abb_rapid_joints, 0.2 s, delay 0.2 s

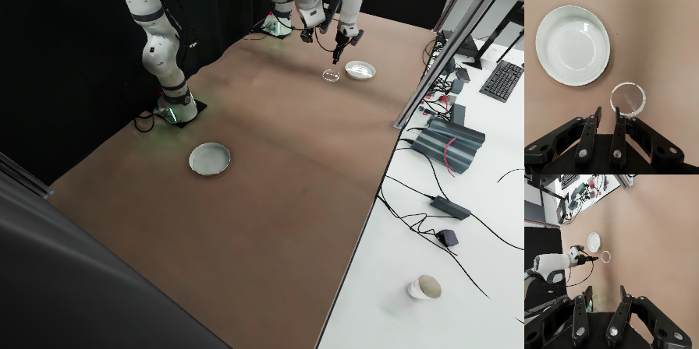R joints 32 -3 -2 -117 42 127 7, 479 -127 377, -1 61 -79, 1 -79 -61, 60. L joints -15 22 -13 -121 9 143 -35, 513 259 80, 0 0 -100, 1 -100 0, 32. Camera 837 -1133 863, -28 48 -83, 85 52 1
T_ROB_R: MoveAbsJ [31.6,-2.6,-1.7,-116.8,41.6,127.0,6.6], vmax, fine, tool0;
T_ROB_R: g_MoveTo 59.6;
T_ROB_L: MoveAbsJ [-14.8,22.5,-13.4,-120.7,8.8,142.6,-34.5], vmax, fine, tool0;
T_ROB_L: g_MoveTo 32.2;

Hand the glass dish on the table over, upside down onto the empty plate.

T_ROB_R: g_MoveTo 59.9;
T_ROB_L: MoveAbsJ [-15.7,27.8,-12.4,-117.0,10.2,144.2,-35.3], vmax, fine, tool0;
T_ROB_L: g_MoveTo 32.1;
